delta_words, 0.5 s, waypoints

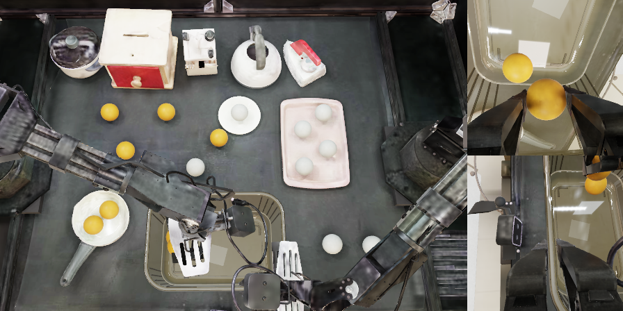R 29 743 34, -71 70 4, -2 -8 100, 7. L -90 776 113, -18 98 -10, 21 -6 -98, 33. Camera 867, 1 93 35, 100 -1 0

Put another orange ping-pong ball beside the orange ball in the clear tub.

R down 2 away 1 tipright 1 close 7 L left 10 down 32 near 14 tipleft 1 close 21
